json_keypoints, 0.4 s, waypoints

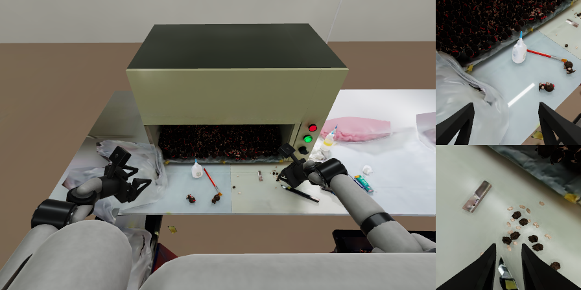R 547 -187 49, 46 35 -82, 61 -79 0, 25. L 456 295 173, 66 -53 -53, -64 -77 -2, 63. Base. Camera 66 57 717, 69 0 -72, 0 -100 -1
{"right": {"points": [492.3, -229.7, 146.7, 533.6, -169.7, 48.8, 560.7, -205.1, 48.7]}, "left": {"points": [377.5, 359.3, 237.0, 429.7, 263.3, 172.4, 482.7, 327.1, 173.6]}, "base": [0.0, 0.0, 0.000]}

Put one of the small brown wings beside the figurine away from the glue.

{"right": {"points": [504.4, -287.2, 137.3, 546.3, -229.0, 38.6, 572.1, -265.0, 38.2]}, "left": {"points": [377.7, 359.3, 237.2, 429.5, 262.8, 172.5, 483.4, 327.7, 173.9]}}
